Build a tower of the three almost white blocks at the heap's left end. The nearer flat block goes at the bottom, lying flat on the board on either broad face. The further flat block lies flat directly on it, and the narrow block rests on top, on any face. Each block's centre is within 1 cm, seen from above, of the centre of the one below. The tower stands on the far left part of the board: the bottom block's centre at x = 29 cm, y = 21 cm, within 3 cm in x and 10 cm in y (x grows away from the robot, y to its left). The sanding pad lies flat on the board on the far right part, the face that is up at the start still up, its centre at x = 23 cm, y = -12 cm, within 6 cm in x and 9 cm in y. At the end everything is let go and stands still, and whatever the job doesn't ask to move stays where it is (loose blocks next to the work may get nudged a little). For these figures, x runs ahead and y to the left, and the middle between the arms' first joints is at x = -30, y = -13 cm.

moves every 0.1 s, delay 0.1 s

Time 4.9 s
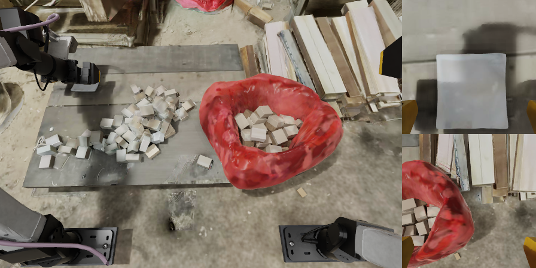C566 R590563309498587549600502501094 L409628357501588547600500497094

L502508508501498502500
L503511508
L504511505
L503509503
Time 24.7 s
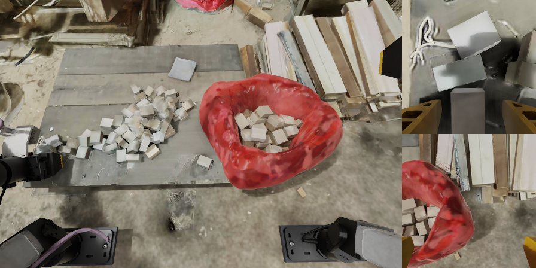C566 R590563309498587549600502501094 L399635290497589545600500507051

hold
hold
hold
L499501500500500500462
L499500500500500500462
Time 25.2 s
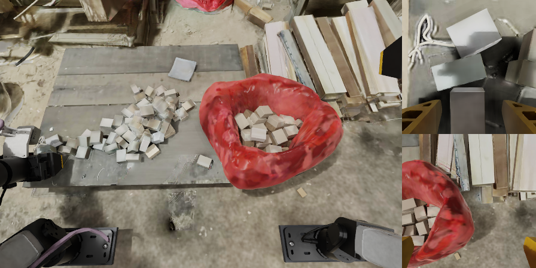C566 R590563309498587549600502501094 L399635290497589545600499507041

L499500500500500500484
L500500500500500500489
L500500500500500500489
L500500500500500500489
L494477508505500504490
L487454515510500508490
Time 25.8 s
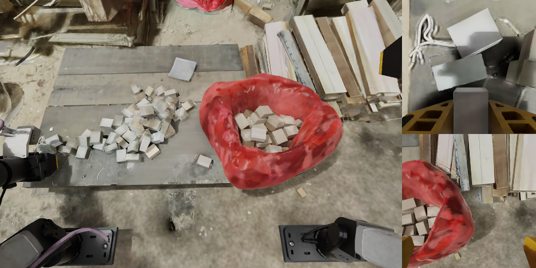C566 R590563309498587549600502501094 L399635289497589545600499507025

L488443524507499507490
L490441533503498505490
L496463539499497502490
L498482543498495500490
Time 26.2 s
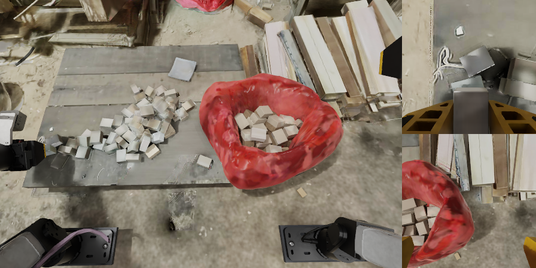C566 R590563309498587549600502501094 L398622295495588548600503505025

L499493541498494499490
L496491544501494501490
L494488548504494502490
L494487550504495502490
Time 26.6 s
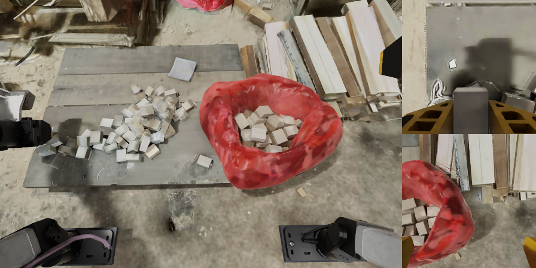C566 R590563309498587549600502501094 L399622308496590544600501505025

L495488540504495502490
L496489541503495502490
L497489544503496502490
L497489551503496502490
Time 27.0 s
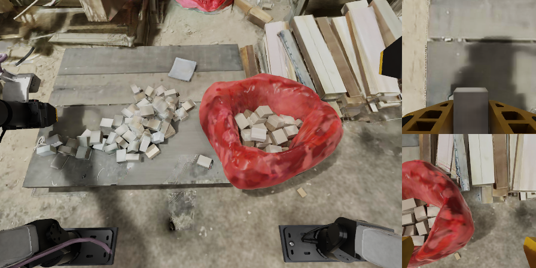C566 R590563309498587549600502501094 L399621320496589545600502507025

L497489537503496502490
L497491538502496501490
L498492542501496501490
L500494545500497501490
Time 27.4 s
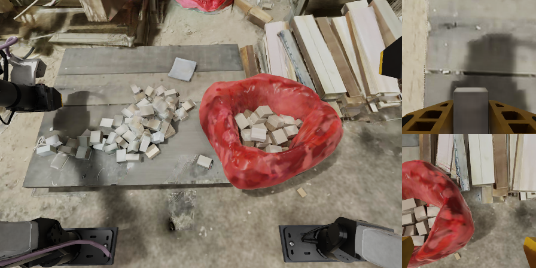C566 R590563309498587549600502501094 L399621332495589546600502508025

L501495544500497501490
L500493547501496501490
L500492550502496502490
L501492550502496502490
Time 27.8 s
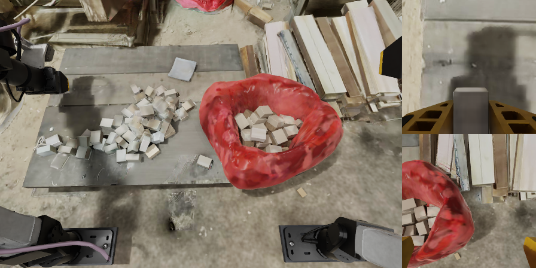C566 R590563309498587549600502501094 L399622345495590544600501508025

L501493549502497501490
L500493549502497501490
L500494549502496501490
L501494550502496502490
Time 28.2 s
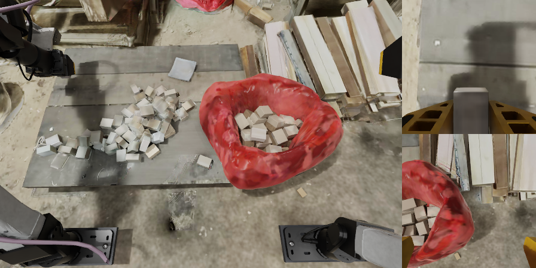C566 R590563309498587549600502501094 L400622360496590544600501508025

L502495549502497502490
L502497547502497502490
L502499544502497501490
L501503537503497502490
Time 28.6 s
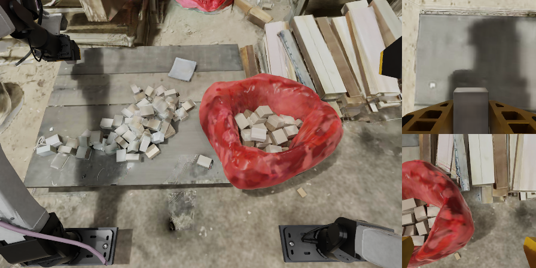C566 R590563309498587549600502501094 L400623375495590544600501509025

L500506530505497502490
L501512517502497502490
L501513509501497501490
L502513505499498501490
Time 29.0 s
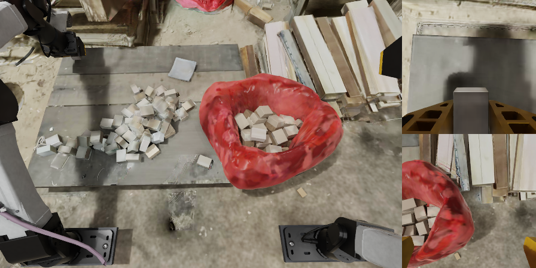C566 R590563309498587549600502501094 L400627382494589545600501510025

L502512502
L503515500
L503516499497498501490
L502517498497499500490
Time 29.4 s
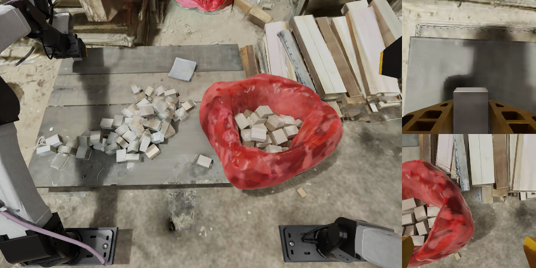C566 R590563309498587549600502501094 L400629382494588546599501510025

L500516499
L500514499
L499514499498499499490
L498515499
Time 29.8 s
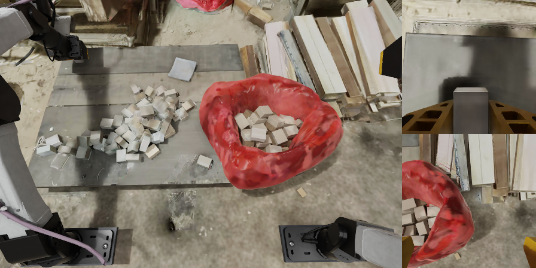C566 R590563309498587549600502501094 L400631382494589546599501510025

L500514500
L500513499
L500511499
L500510499
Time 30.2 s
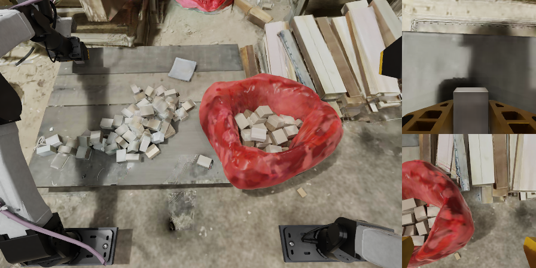C566 R590563309498587549600502501094 L400632382494589546600501510025

L500510499
L500510499
L500509499
L500509499
L500509499
L500509499
L500508499
L500507500
L500507500
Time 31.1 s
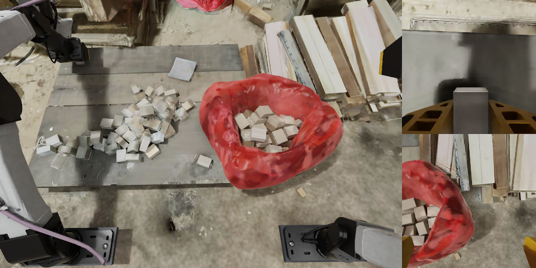C566 R590563309498587549600502501094 L400633382495589545600501510025

L500506500
L500505500
L500505500
L500505500
L500505500
L500505500
L500505500
L500504500
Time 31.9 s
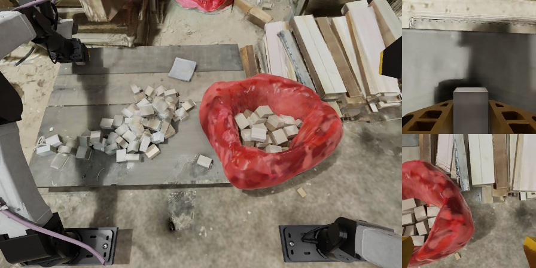C566 R590563309498587549600502501094 L400633382495589545600501510025

L500503500
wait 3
L500501501500500499490
L500503500
L500503500
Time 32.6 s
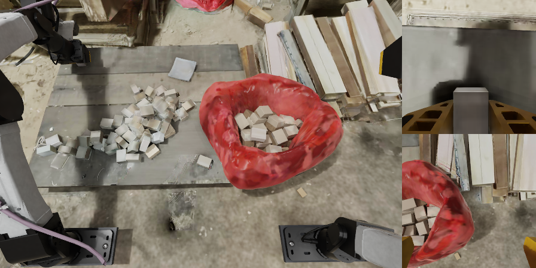C566 R590563309498587549600502501094 L400635382495590544600501510025

L499502500
L499502499499500500520
L499502499499500500520
L499502499499500500513
